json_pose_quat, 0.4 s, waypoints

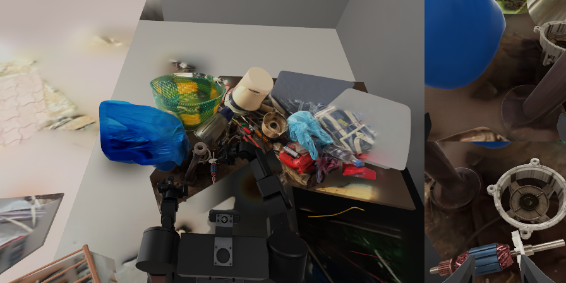R 502 14 109, 2 75 -66, 98 -13 -12, 36. L 376 228 89, 92 1 -38, 1 -100 1, 99. Camera -100 43 1229, 53 0 -85, 4 -100 2
{"right": {"position": [0.502, 0.014, 0.109], "rotation": [0.311, -0.700, -0.582, -0.273], "gripper": 0.036}, "left": {"position": [0.376, 0.228, 0.089], "rotation": [0.001, -0.831, -0.007, -0.556], "gripper": 0.099}}

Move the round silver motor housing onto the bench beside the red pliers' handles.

{"right": {"position": [0.513, 0.048, 0.107], "rotation": [0.318, -0.655, -0.651, -0.213]}, "left": {"position": [0.375, 0.228, 0.087]}}
